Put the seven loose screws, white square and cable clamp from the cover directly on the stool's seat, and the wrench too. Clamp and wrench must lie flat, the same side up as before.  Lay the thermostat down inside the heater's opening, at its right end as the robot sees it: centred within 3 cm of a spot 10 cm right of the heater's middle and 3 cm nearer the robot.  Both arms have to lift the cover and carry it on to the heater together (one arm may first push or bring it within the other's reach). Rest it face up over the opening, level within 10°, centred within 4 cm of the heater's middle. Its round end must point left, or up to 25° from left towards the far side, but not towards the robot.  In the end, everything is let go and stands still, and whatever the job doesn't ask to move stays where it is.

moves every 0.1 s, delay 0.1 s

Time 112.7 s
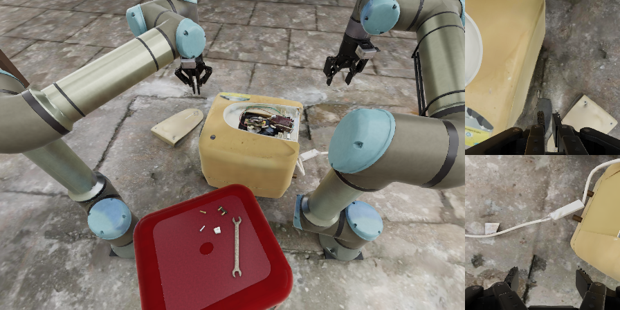C552 R599624430500600500401500485070 L468629428500600500400500495012

hold
L501502504
L504509514498499500500
L508520530495498501500
L510532546493496501500
L508545560491495502500
L504558570489494501500
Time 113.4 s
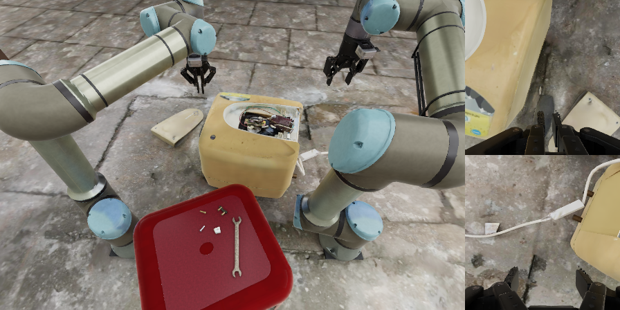C552 R599624430500600500401500485070 L471637440499600494400498492012

L498570577488493501500
L490582579487492500500
L481591578487492500500
L473596572487492499500
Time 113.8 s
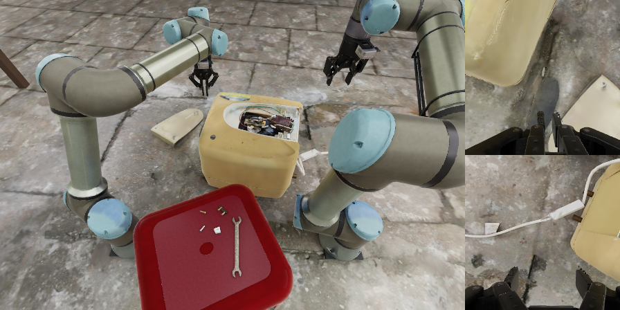C552 R599624430500600500401500485070 L469663467499598478401495484012

L468596563489492498500
L465591552490492497500
L467580540492494497500
L472563528493495498500
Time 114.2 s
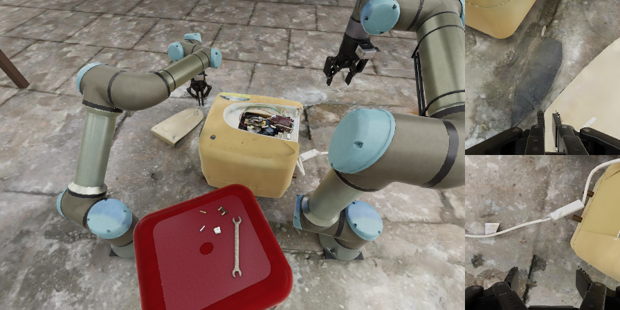C552 R599624430500600500401500485070 L458697490504594465403495475012

L482540516496497499500
L492517507
L498504501
hold
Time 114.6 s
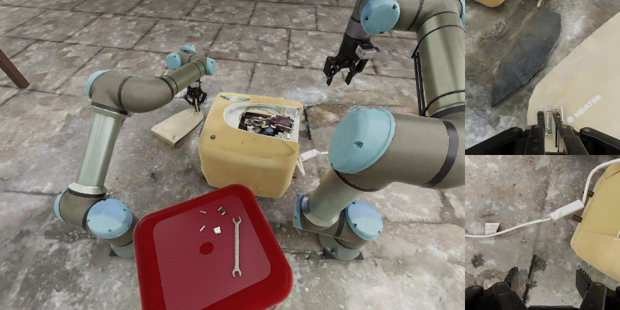C552 R599624430500600500401500485070 L452710495507592461404495472012

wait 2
L500501500500501500500
L499502499499502500500
L499502499
L500502500
hold
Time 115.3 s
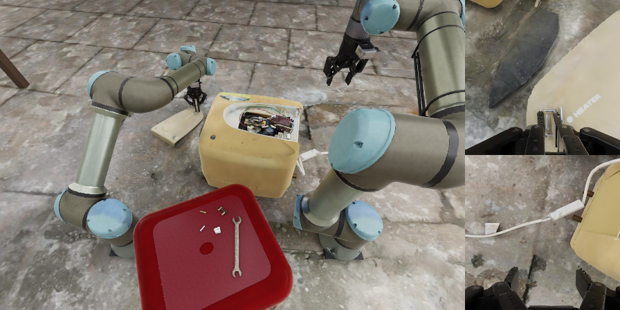C552 R599624430500600500401500485070 L452711495506591460404495473012

L500502501
hold
L500502500
hold
L500502500
L500501500
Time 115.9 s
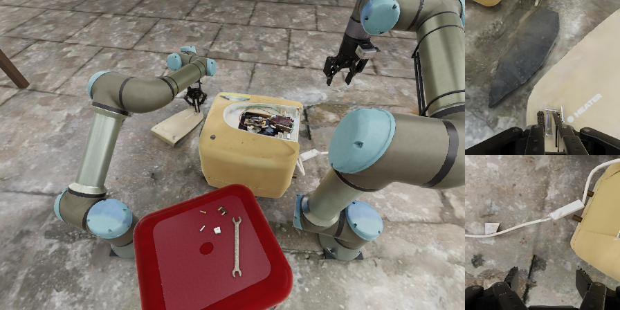C552 R599624430500600500401500485070 L452711495506591460404495473012

L500502500
hold
L500502500
L500502500
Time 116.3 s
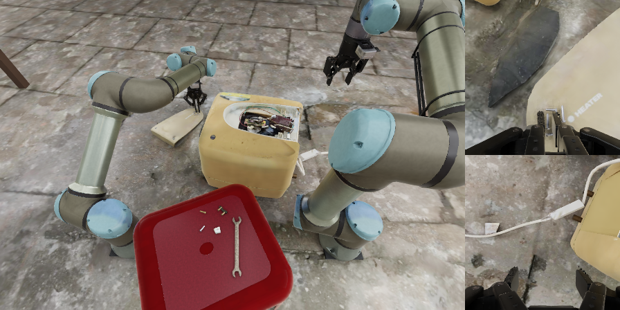C552 R599624430500600500401500485070 L452712495506591460404495473012

L500503500
L500503500
L500502500
L500502499
L500502499
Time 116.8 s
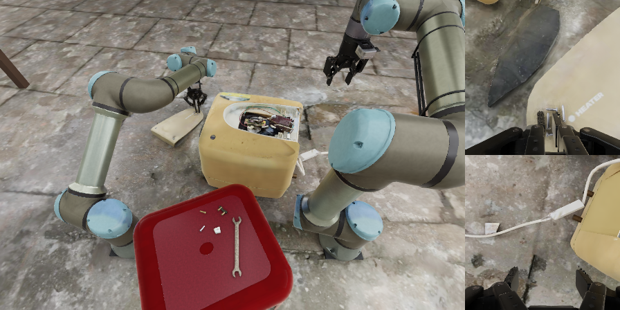C552 R599624430500600500401500485070 L452712495506591460404495473012

L500503500
hold
L500502500
hold
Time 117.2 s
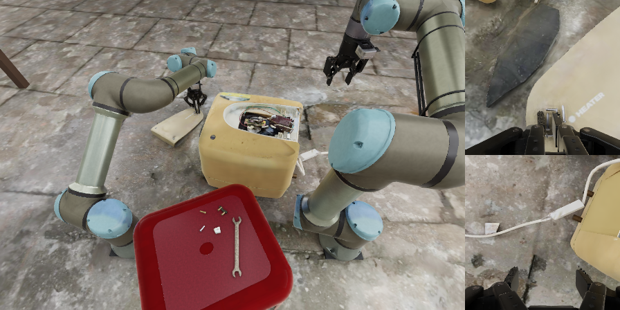C552 R599624430500600500401500485070 L452713495506591460404495473012

L500501500
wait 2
L500499500
L500498499
L500497499
L500497499
L501497500500500500488
L501497500500500500488
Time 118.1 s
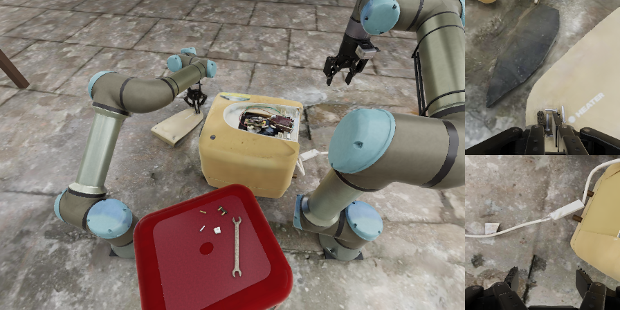C552 R599624430500600500401500485070 L452713495506591460404495473012

L501497501500500500488
hold
hold
hold
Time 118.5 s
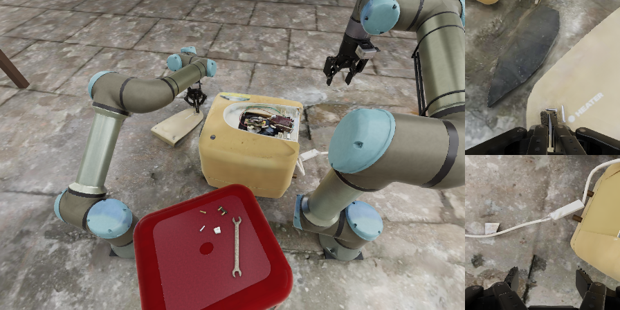C552 R599624430500600500401500485070 L452712495506591460404495473004

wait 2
L500489499
L500477498
L503458490503502500496
L507446483506504499496
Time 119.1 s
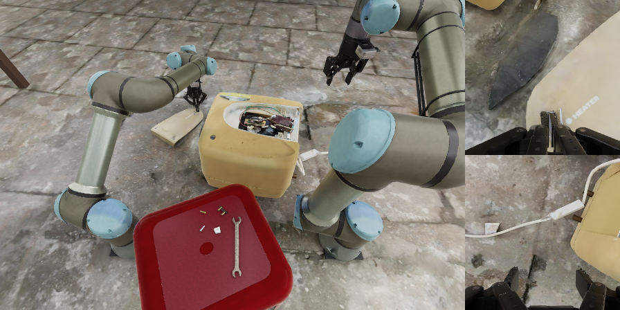C552 R599624430500600500401500485070 L452708494506591459404494473004

L510442472508507500496
L511444468509507500496
L511445465509508500496
L511445466510507499496
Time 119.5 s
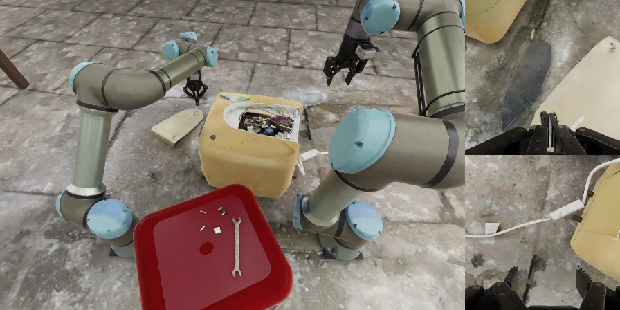C552 R599624430500600500401500485070 L456689484503595468402496480004

L511445466509508499496
L511445466509507499496
L511445466509508500496
L511446465510508500496
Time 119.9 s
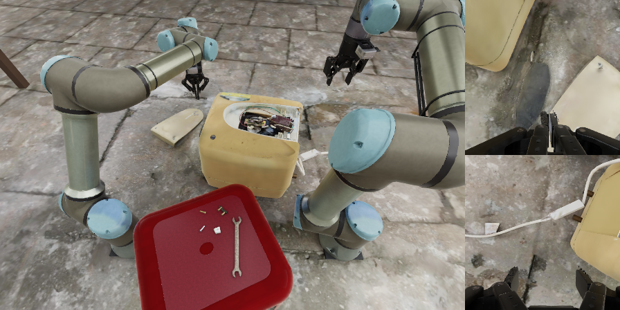C552 R599624430500600500401500485070 L460669472502598478401499490004

L512446465510508500496
L511446466509507499496
L511445466509507500496
L511446465509507500496
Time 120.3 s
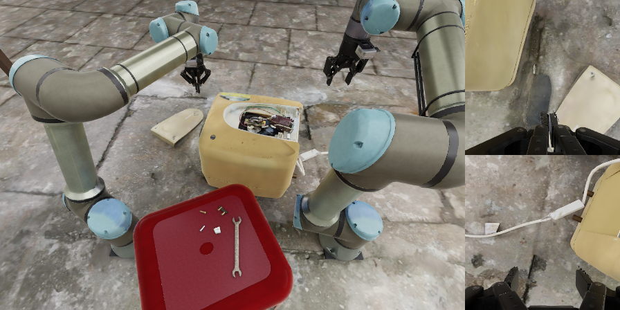C552 R599624430500600500401500485070 L464650460500600490400500499004

L510454470508507500496
L508462475506505499496
L503479487503503500496
L501490494
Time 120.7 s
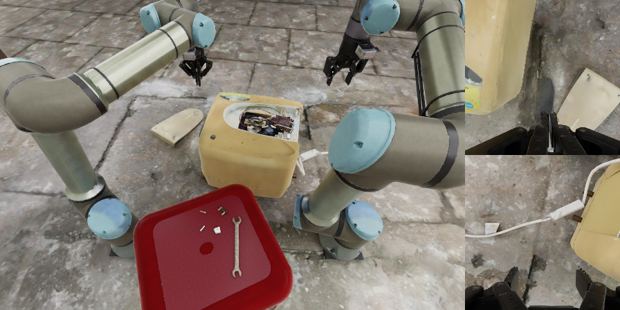C552 R599624430500600500401500485070 L467634450500600499400500507004

hold
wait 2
L503499496
L511498487500503500496
L523496473500507500496
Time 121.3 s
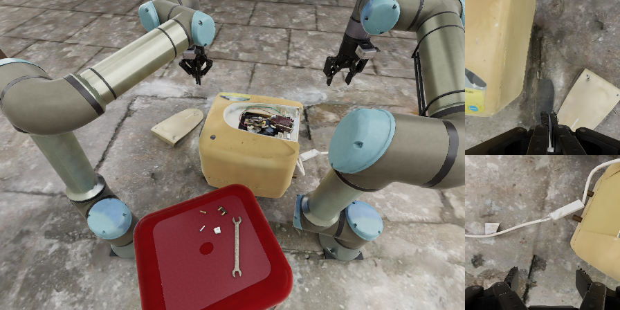C552 R599624430500600500401500485070 L468633448500600500400500508004

L533494457500512500496
L541492442500516500496
L545492428500519500496
L546492415500521500496
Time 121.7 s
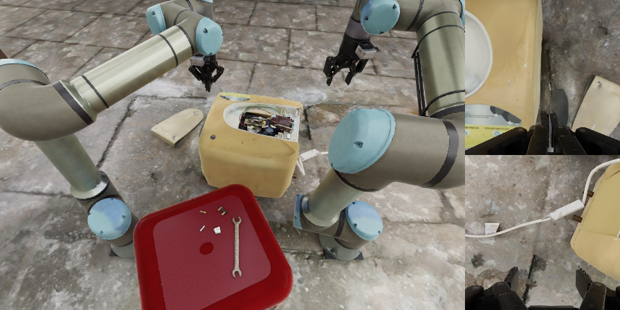C552 R599624430500600500401500485070 L481631432500600500403500523004

L542492405500523500496
L536493397500525499496
L527495392500527499496
L518498389500529500496
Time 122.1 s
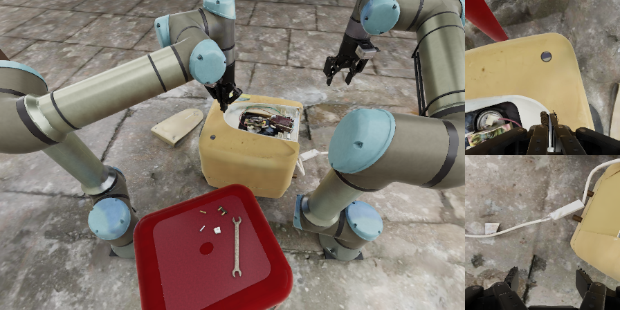C552 R599624430500600500401500485070 L495628397500600500414500551004

L507499390500529500496
L496502394500530500496
L485504399500529500496
L477506407500529500496
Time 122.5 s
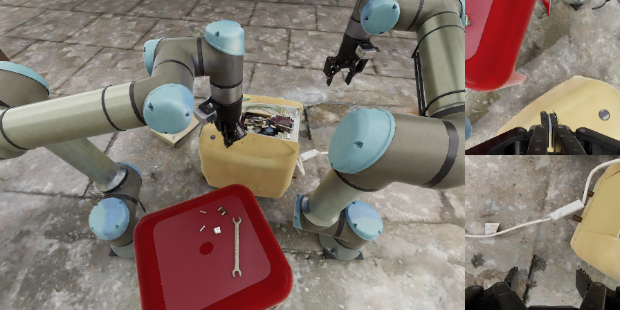C552 R599624430500600500401500485070 L497628358500600500438500579004

L471508417500528500496
L467510428500527500496
L466511438500525500496
L466512448500523500496
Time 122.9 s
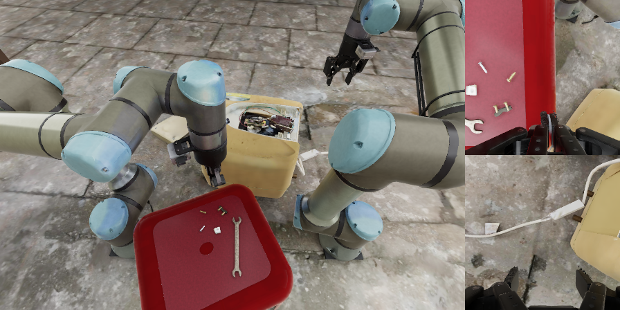C552 R599624430500600500401500485070 L487631328500600500469500595004

L468512458500520500496
L471511468500518500496
L476509476500514500496
L482507483500511500496
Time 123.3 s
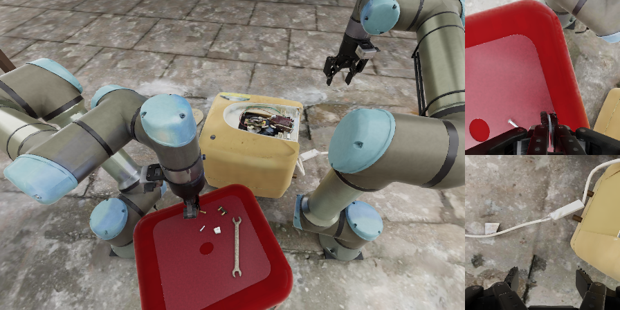C552 R599624430500600500401500485070 L476635313500600500494500600004

L489505490500506500496
L495503496
L498501500
hold
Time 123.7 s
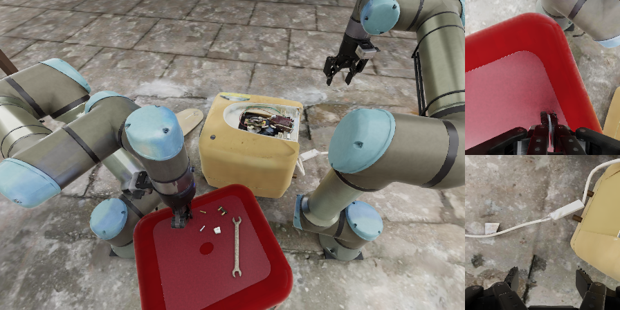C552 R599624430500600500401500485070 L472636309500600500502500600004

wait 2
L500503500
L500506500
L500507500
L500506500
L500505500
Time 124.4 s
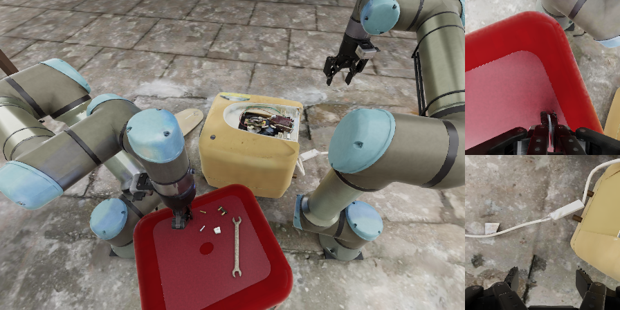C552 R599624430500600500401500485070 L472638309500600500502500600004

L500505500
L500503500
hold
L500500500500500500514
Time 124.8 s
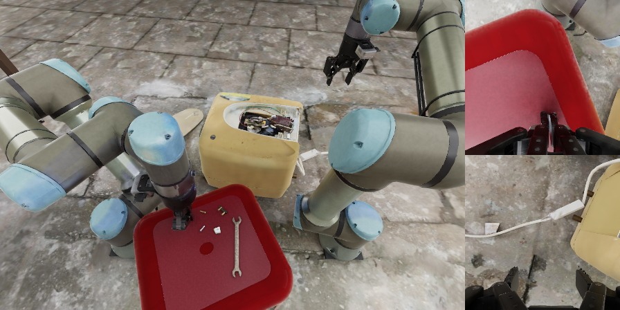C552 R599624430500600500401500485070 L472639309500600500502500600004

L500500500500500500508
L500500500500500500508
hold
hold
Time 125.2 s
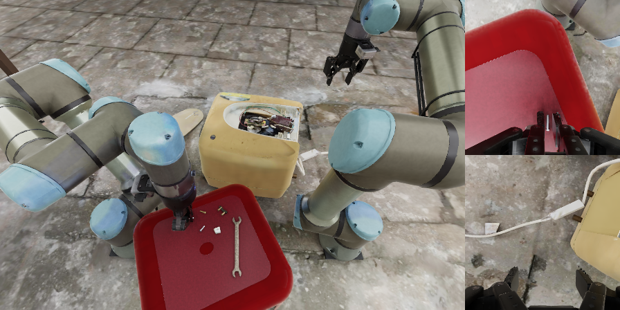C552 R599624430500600500401500485070 L472639309500600500502500600012

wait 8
L500494500
L500488500
L500476500
L500469500
L501476500
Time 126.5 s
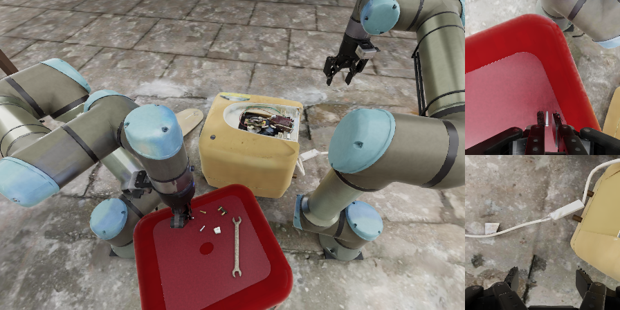C552 R599624430500600500401500485070 L472634309500600500502500600012

L501490500
hold
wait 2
L501500503
L503501510500498500500
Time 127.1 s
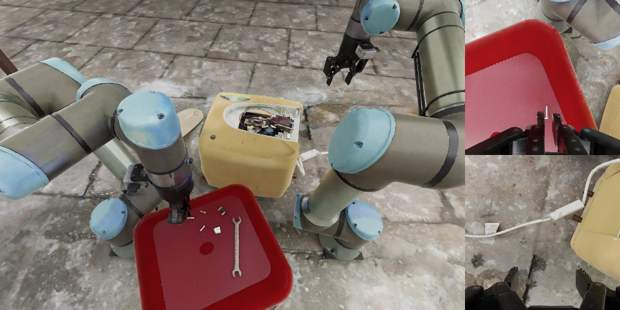C552 R599624430500600500401500485070 L472630309500600500502500600012

L506502520500495500500
L509503531500492500500
L509505542500491500500
L508506552500489500500
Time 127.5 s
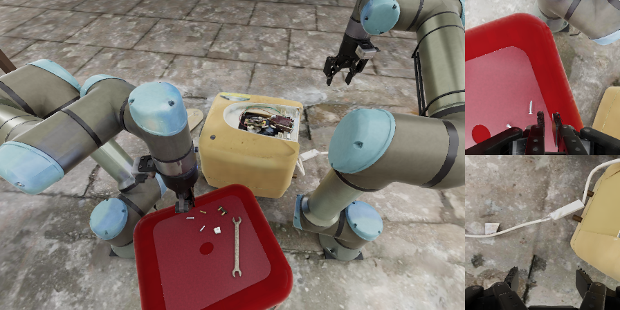C552 R599624430500600500401500485070 L474630318500600500495500600012

L505507561500488500500
L501507567500486500500
L494507572500486500500
L487508574500485500500
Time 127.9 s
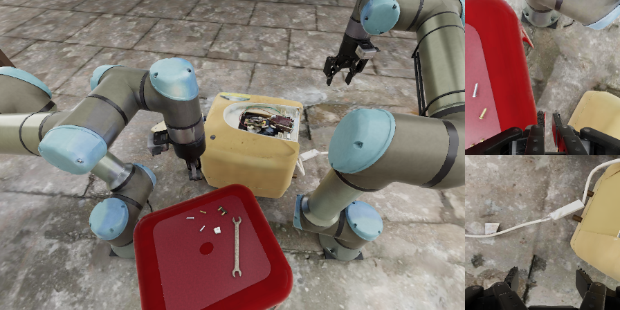C552 R599624430500600500401500485070 L476633340500600500480500598012

L479508574500485500500
L473508572500485500500
L467508568500485500500
L463508562500486501500
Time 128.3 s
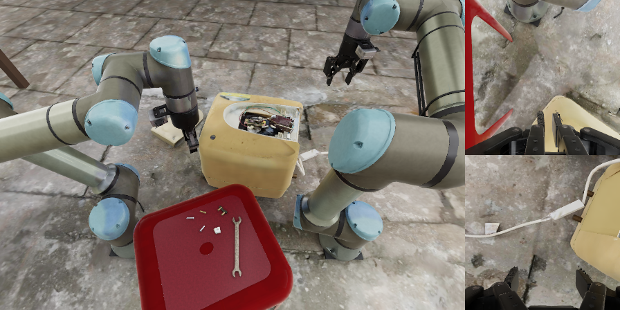C552 R599624430500600500401500485070 L468635367500600500461500592012

L461507554500487501500
L463506546500490500500
L468505536500491500500
L474504526500494500500
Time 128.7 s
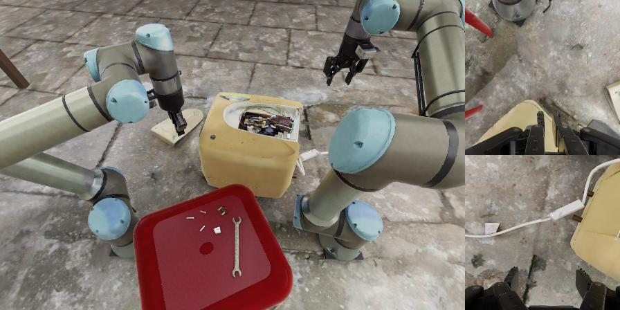C552 R599624430500600500401500485070 L455638386500600500448500585012

L484503515500496500500
L493501507
L498501502
hold
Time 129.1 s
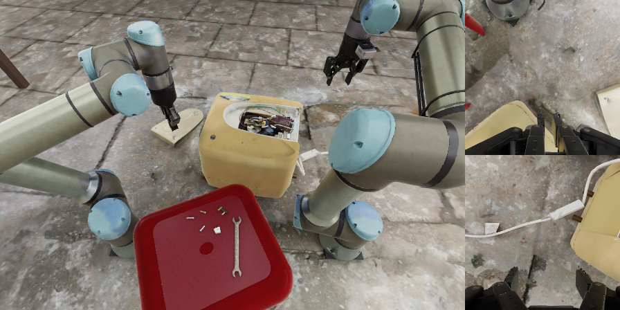C552 R599624430500600500401500485070 L450639391500600500444500583012

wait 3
L503501503
L510502511499501499500
L519505525499502498500
L528509541499503496500
L534515556499504495500
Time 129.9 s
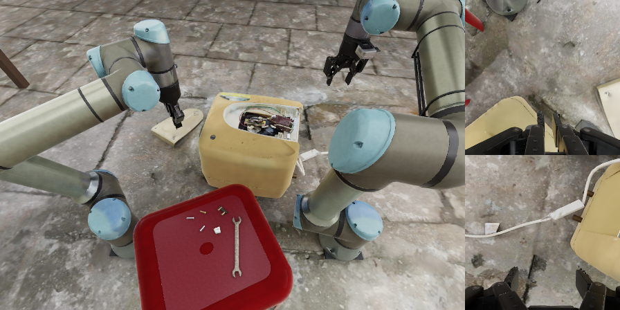C552 R599624430500600500401500485070 L454640397502600499445502584012

L536523571499505494500
L533532584499506493500
L527543595500506493500
L519553603500507492500
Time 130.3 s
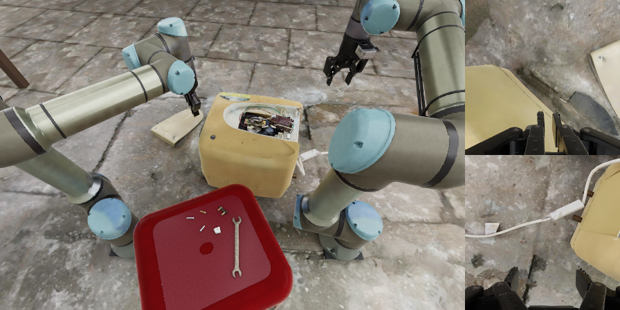C552 R599624430500600500401500485070 L466650423509600497451507587012

L508562607502507492500
L496570607503507491500
L484576602504506492500
L474579595504506493500
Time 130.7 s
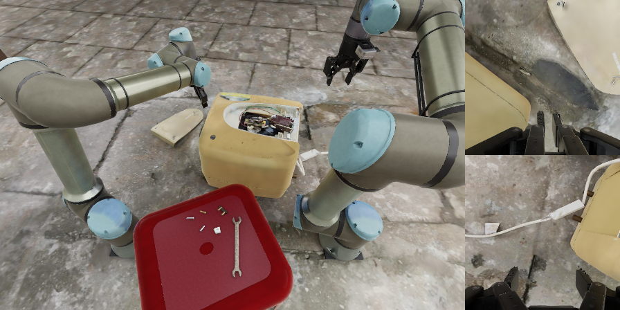C552 R599624430500600500401500485070 L469673461519598499460509591012

L467578584504506494500
L465571570505505494500
L466562554504504495500
L472548539504503497500
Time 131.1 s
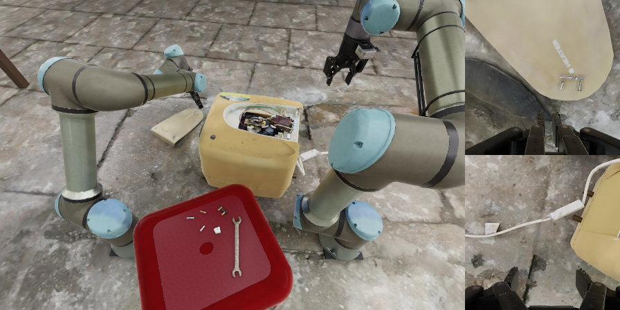C552 R599624430500600500401500485070 L458700491527596502467507594012

L482530523502502498500
L492513510
L498502503
hold
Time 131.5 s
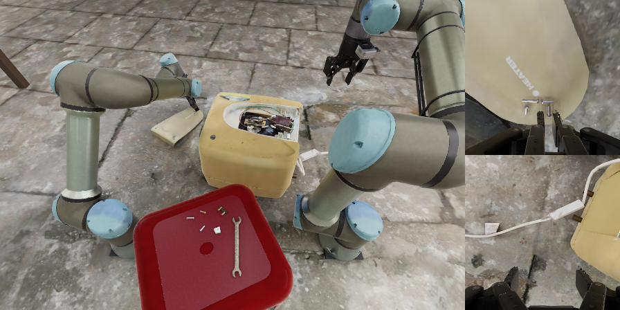C552 R599624430500600500401500485070 L451710499530595504469506595012

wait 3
L500500501500498501500
L501501502500496501500
L501501501500496501500
L501501500
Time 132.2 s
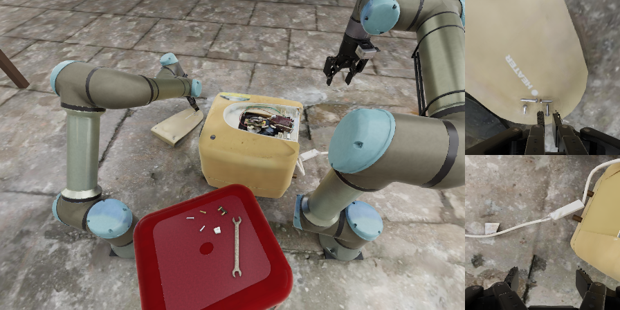C552 R599624430500600500401500485070 L451710499529596505466506594012

L500503499
L500502500
L500503499
L500502499
L500503499
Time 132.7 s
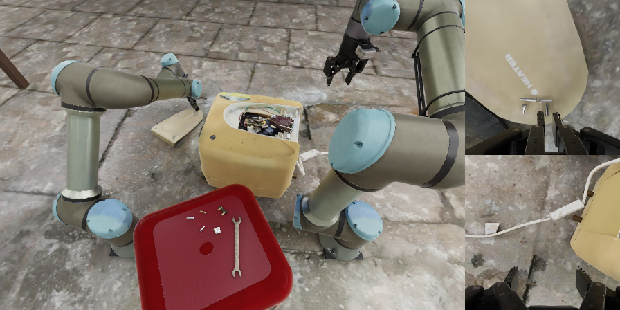C552 R599624430500600500401500485070 L451711499529596505465505594012

L500503500
L501503500
L500503499
hold
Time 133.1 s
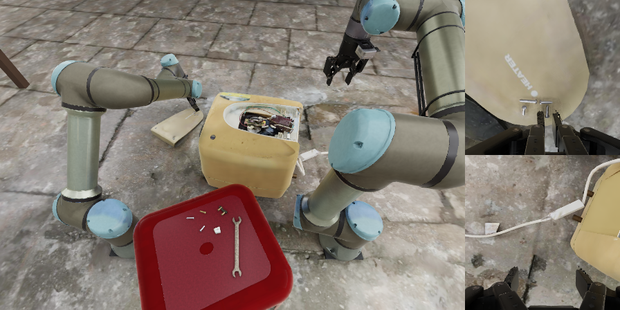C552 R599624430500600500401500485070 L451712499529596505465506594012

L500502499
L500502500
L500503499
L500503499
L500502500
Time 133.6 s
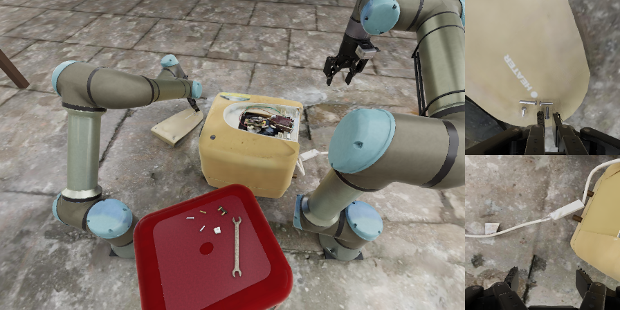C552 R599624430500600500401500485070 L451712499529596505465506594012

L501502500
hold
L501501500
hold
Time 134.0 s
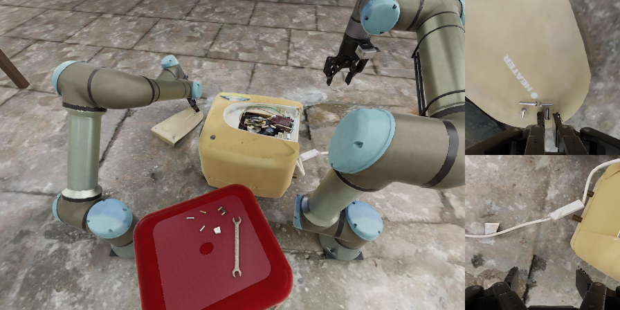C552 R599624430500600500401500485070 L451713499529596505465506594012

L500502500
L500502500
L500503500
hold
L500502500
L500502499
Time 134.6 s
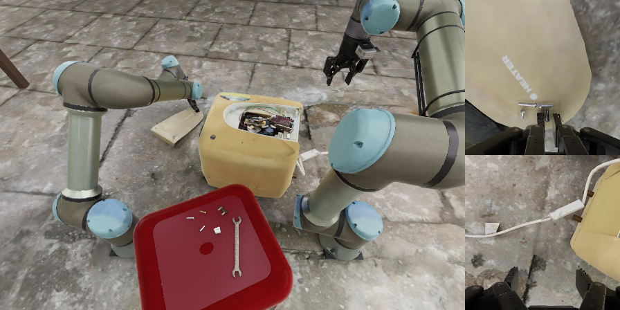C552 R599624430500600500401500485070 L452714499529596505465505594012

L500502499
L500500500
hold
L500499500
hold
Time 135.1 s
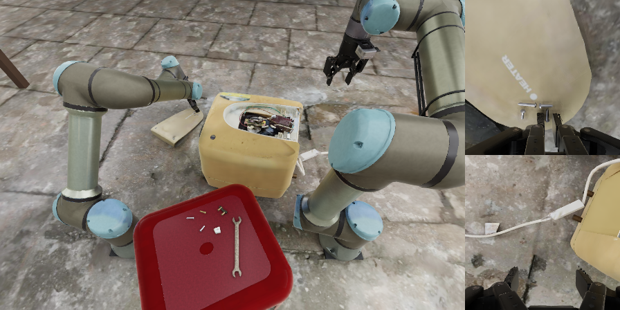C552 R599624430500600500401500485070 L452714499529596505465505594012

L500499500500500500488
L500499500500500500488
L500499500500500500488
hold
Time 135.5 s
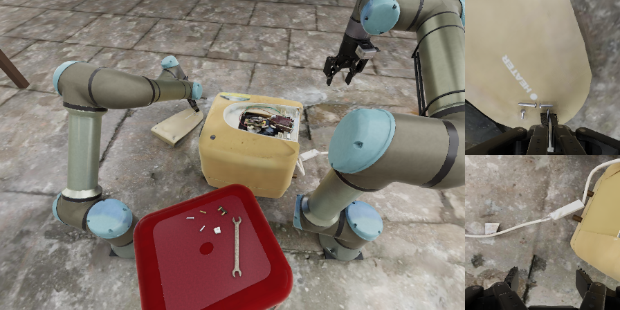C552 R599624430500600500401500485070 L452714499529596505465506594004

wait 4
L500487499
L501475499
L504456489500501502496
L507448480500502503496
